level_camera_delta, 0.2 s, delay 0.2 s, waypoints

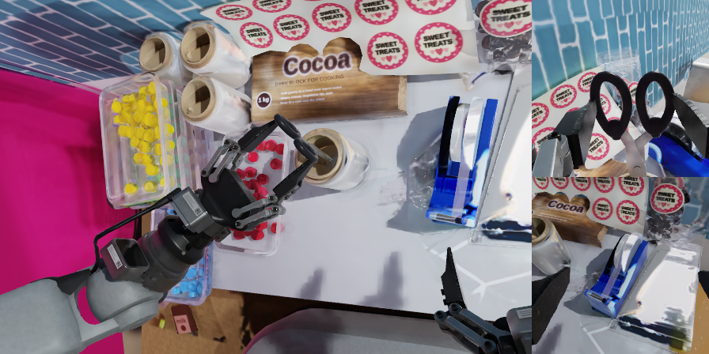R 11 457 -17, -21 61 76, 97 3 24, 100. L -202 469 87, 78 9 62, 62 2 -79, 60. Camera 701, -45 89 9, 89 45 0

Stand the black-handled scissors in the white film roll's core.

R500500500500500500499 L492548498498500503460
